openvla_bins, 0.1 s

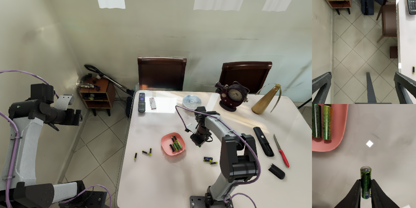R 239 223 870, 1 67 75, 78 -47 41, 14. L -391 66 702, 1 19 98, 100 5 -2, 90. Camera 885, 0 -64 -76

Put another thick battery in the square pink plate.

116 129 127 128 130 131 23 128 128 128 128 128 128 255
